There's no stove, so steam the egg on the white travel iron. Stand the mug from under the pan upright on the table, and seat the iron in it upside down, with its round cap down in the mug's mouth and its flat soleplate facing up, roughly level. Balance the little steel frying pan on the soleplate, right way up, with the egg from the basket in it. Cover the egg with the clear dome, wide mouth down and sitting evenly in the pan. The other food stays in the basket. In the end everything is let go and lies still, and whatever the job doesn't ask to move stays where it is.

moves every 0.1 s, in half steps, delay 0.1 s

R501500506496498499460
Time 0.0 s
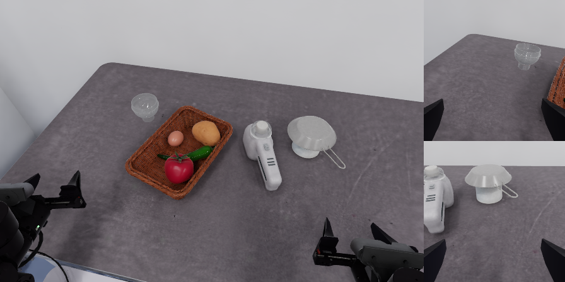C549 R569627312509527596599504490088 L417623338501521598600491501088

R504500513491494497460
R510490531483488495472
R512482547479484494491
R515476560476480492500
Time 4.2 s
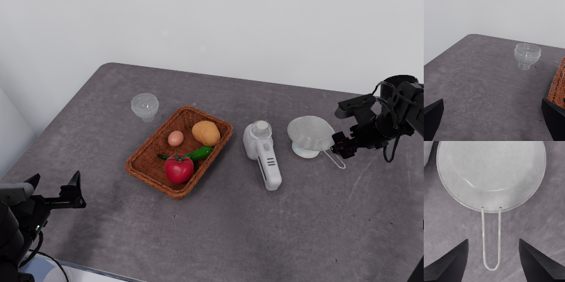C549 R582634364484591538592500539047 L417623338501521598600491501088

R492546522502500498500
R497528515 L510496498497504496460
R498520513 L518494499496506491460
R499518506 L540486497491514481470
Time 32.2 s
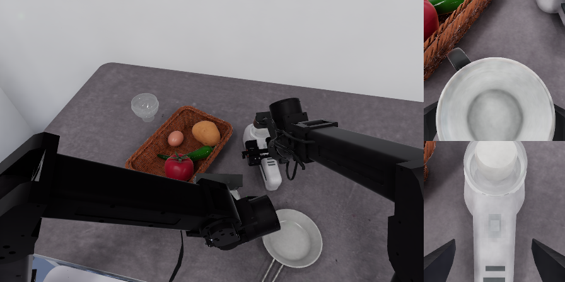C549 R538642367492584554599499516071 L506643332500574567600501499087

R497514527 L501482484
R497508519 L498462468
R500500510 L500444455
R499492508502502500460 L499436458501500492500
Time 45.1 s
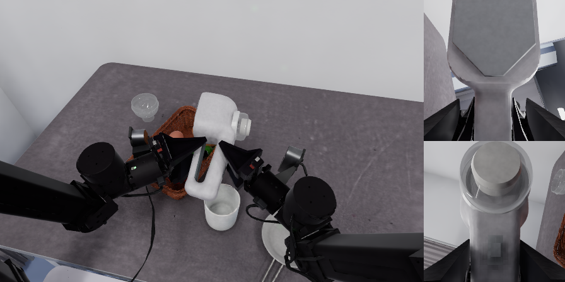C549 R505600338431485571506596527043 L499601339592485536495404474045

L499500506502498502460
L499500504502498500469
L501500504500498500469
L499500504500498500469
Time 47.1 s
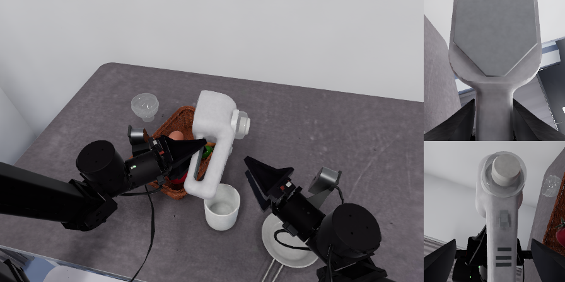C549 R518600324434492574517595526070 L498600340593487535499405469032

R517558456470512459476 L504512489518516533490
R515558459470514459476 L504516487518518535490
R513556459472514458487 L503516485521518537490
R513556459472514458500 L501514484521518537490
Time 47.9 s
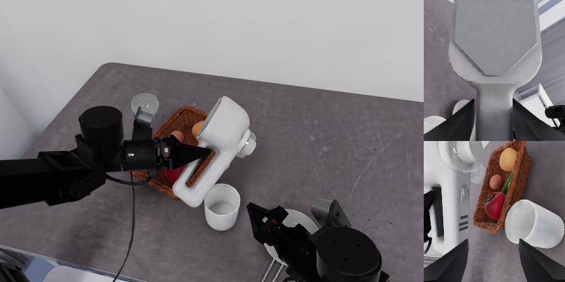C549 R521614308457543579562578492047 L498603336595524518530425441032

R516548467475520464500 L498514478518520535490
R521546468477520463500 L498514478520520535490
R521546468478520465500 L496514478520518535490
R521546468478520465500 L496512476518518535490
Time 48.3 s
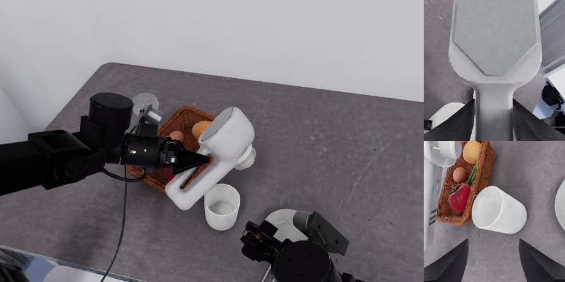C549 R522621303473559576574563478047 L498605334591540514537440429032

R521544470476520466500 L496512476518520535490
R523542471478520467500 L496512476517520536490
R526542473478518467500 L496516476517518536490
R528542473478518467500 L494518477517518536490
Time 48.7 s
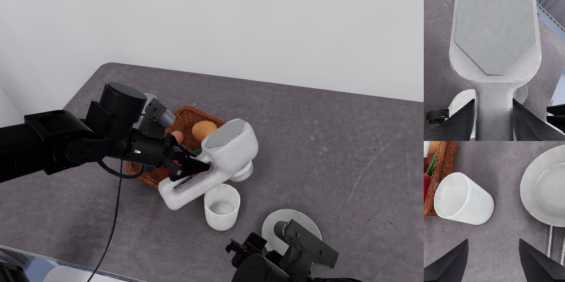C549 R523628298493573568582543462047 L497607331581557512541460418032

R528540473478518467500 L494516479516518534490
R528538475480518467500 L494516479514518534490
R523524482486512476500 L495510483508512523490
R523520484486510480500 L495510483506510521490
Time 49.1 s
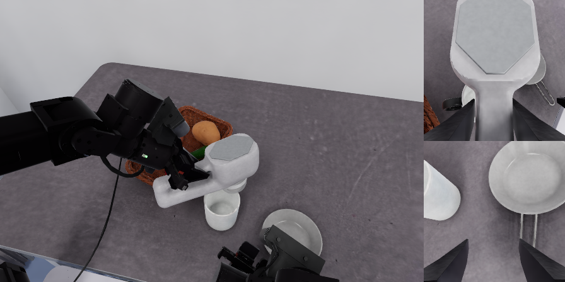C549 R525635295512579560584524451047 L497609329570570513538479410032

R523522482486510480500 L495510485506510521490
R525526481486510478500 L497510484506512521490
R522514486489506484500 L496508487500508514490
R518510487490504488500 L496506487500506512490
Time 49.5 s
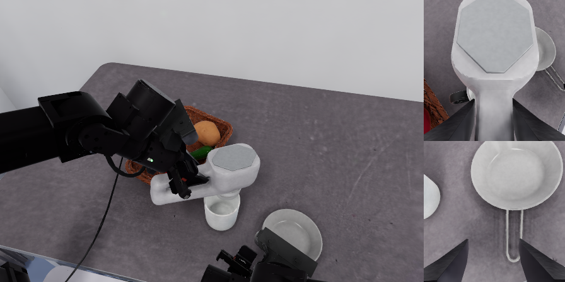C549 R527638293521581554583514446047 L497610328562577515535489407032

R518512487489506486500 L496506487502506514490
R522516486489506484500 L496508487505508517490
R522512486491506483500 L496510487503506516490
R522510486491506485500 L494508487501506516490
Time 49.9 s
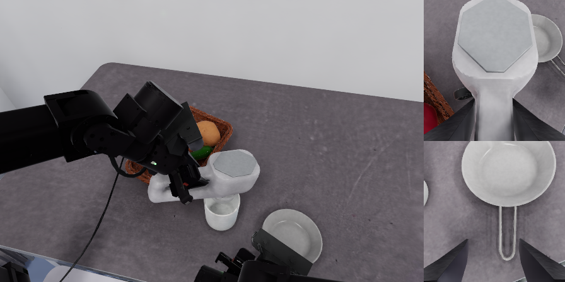C549 R528640292527582550582507444047 L496611328556581517532498405032

R520510486491506485500 L494508487500506514490
R518506489492504489500 L494506489500504510490
R517502491494504491500 L494504489497500505490
R517500493497502492500 L496502491494500503490
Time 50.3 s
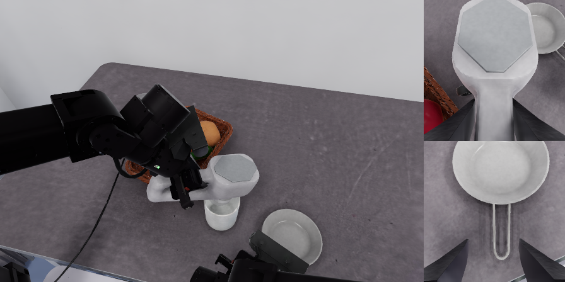C549 R528642292530583547581503442047 L496612327552583518530502405032

R517500491497502492500 L496500491494500501490
R517500493497502492500 L496500491494500501490
R517500493497502492500 L496502491494500501490
R513500494497500494500 L498500490494500501490
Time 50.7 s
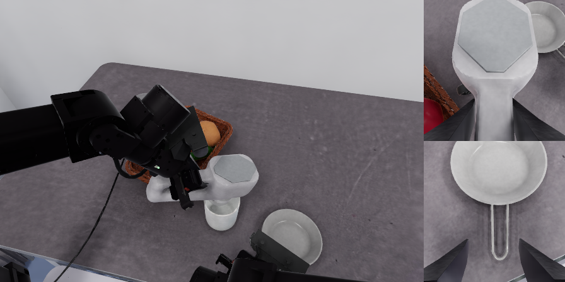C549 R529642291532582547581501442047 L496612327552584518530502405032

R507500495 L499500494
R506500497 L501500496
hold
hold
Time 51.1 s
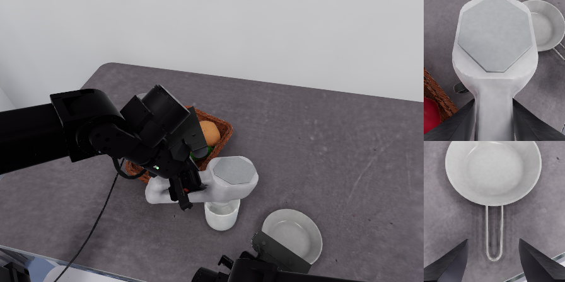C549 R530642291533582546581500442047 L496612326552584516530500405032

hold
hold
L498500500503500493490
L496500501507500484490
L494506501512500474490
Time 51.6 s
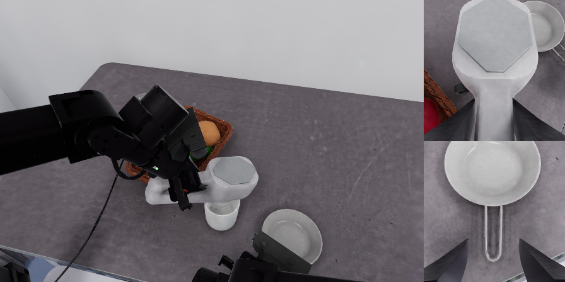C549 R530642291533582546581500442047 L495613326556581518530500405032

L497508505514502467490
L503510506510502476490
L507508507508502486490
L507510505505502493490
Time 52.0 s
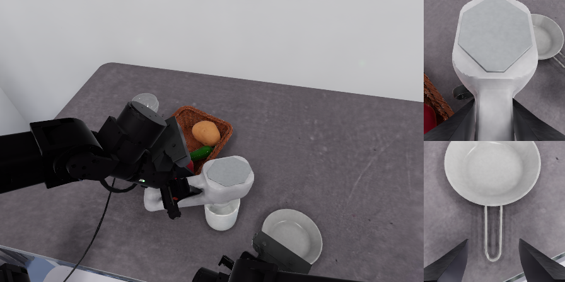C549 R530642291533582546581500442047 L494616326565573521530501405032

L502512502
L502508502
L502508502
L505510503
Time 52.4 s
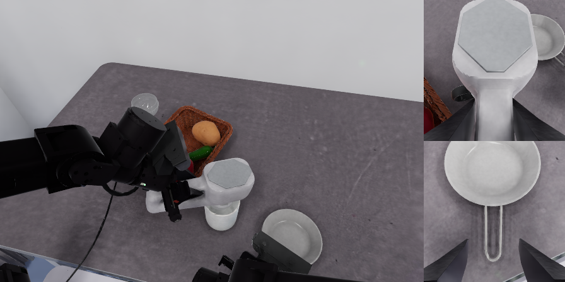C549 R530642291533582546581500442047 L494618326565573521530501405032

L502510502
L502504502
hold
hold
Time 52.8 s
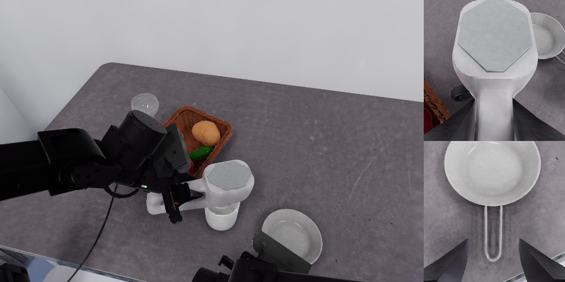C549 R530642291533582546581500442047 L494619326565573521530501405032

hold
hold
hold
hold
hold
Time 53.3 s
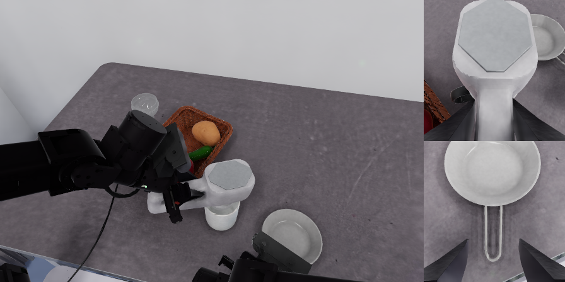C549 R530642291533582546581500442047 L495619326566572522530501405032

hold
R505516507 L502510502502500498490
R511532516 L505520503501500496490
R515550528 L507524503
R515558536 L509524505
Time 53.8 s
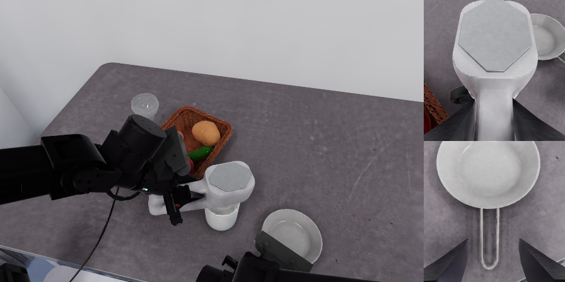C549 R534649293535583544580498441047 L495622327567571522530501404032

R507538529 L507514503
R500522522 L504506501
R502516520 L500506498
R503512516 L500506498500500500533
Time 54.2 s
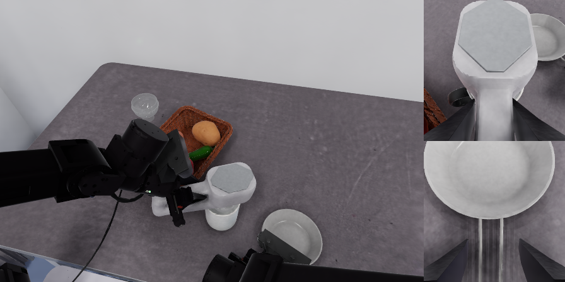C549 R535654296533583544581499441047 L496623327568570522529502404032

R500502510 L500506498500500500533
R499498508 L495508497498500502527
R499498506 L489520494495498509508
R499498506 L489520496495498509500
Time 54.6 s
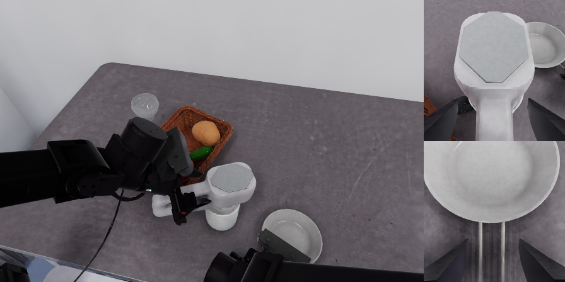C549 R535655297533583544581499442047 L497622327570568522529502404063

R499498506 L492514499497498507500
R499498506 L494508501
R501498504500500500460 L496502501
R500498502500500500460
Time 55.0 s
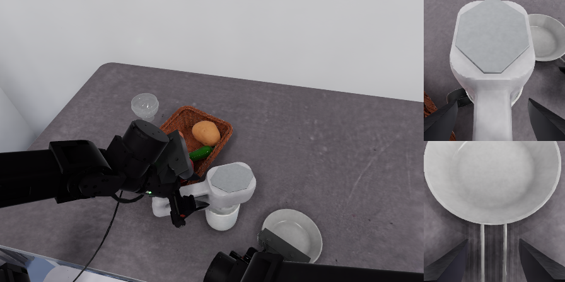C549 R535654297533583546581500442033 L496623327568570522529502404063

R500500500500500500468
R498500500500500500479
R498500500500500500479
R500500500500500500479
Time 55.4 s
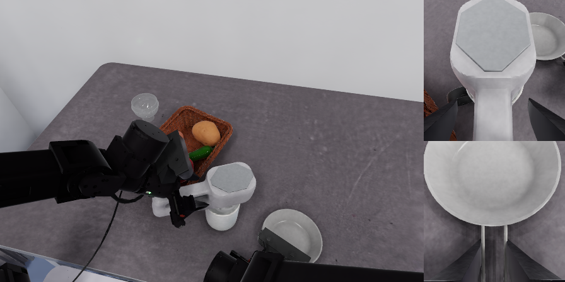C549 R535654297533582546581499442022 L496623327568570522529502404063

L491496497
L483490495
L467474488498500502500
L458460483
R500486500 L454450490499496504500
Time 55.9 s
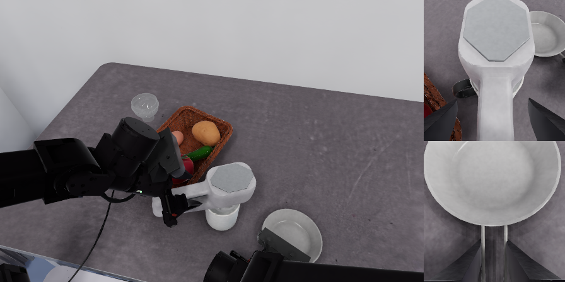C549 R535654297533582546581499442022 L489618325567571523531502405063

R498474500 L452448503499492504500
R502450498 L452462529498482511500
R505434495500498500490 L452476549498476513500
R507444495 L465488541498480511500
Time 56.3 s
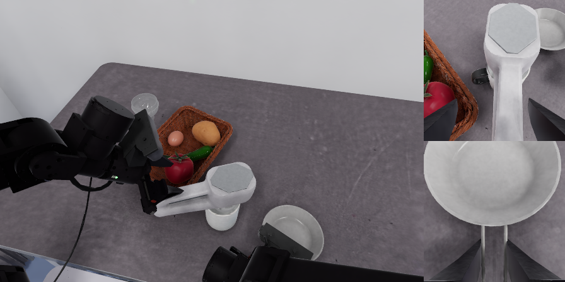C549 R534646298532583546581501442022 L481611331561574530541503409063

R511444494502496498490 L467498542498480511493
R515436491504492497490 L469504554498478511493
R515426493504490499490 L465508563500474510495
R514424501506486497490 L468512561500474510500
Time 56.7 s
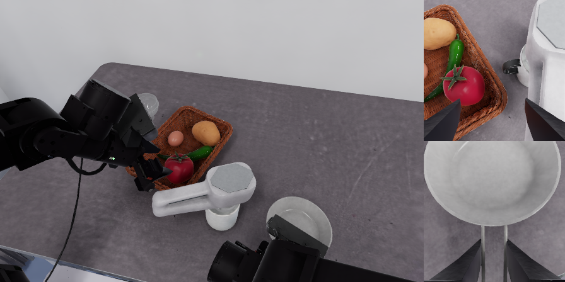C549 R536634296528583548583504445022 L475612340550578537553506415057

R510422508508484497490 L472514560499476508500
R504420513508482497490 L474516561497476509500
R504448511506488497490 L485508541499484504500
R493452519504486497490 L489510539501482504500
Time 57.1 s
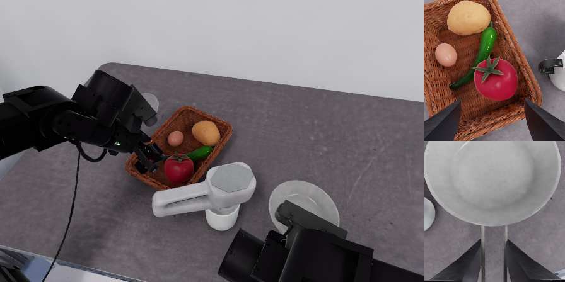C549 R536621297523581554588506454022 L469616351539582542564509424056

R481444528504482497490 L490516548501478506500
R471434534504478499490 L486522559499474508500
R459446534500474498490 L490522561499472508500
R447456534498472498490 L494524560501470508500
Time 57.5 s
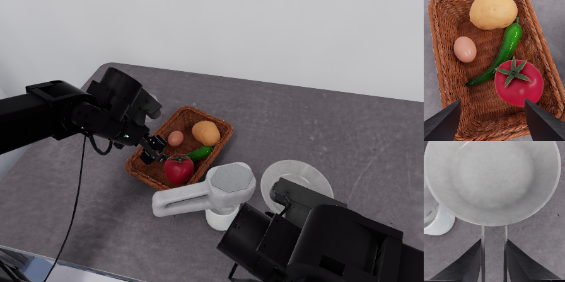C549 R531611302517580557593506464022 L467620359528584545573512433056

R444466530496474499490 L497524553501472508500
R438474527496474501490 L505526550499470508500
R435482524498476500490 L513526549499470508500
R438488519498478502490 L511528541499474506500
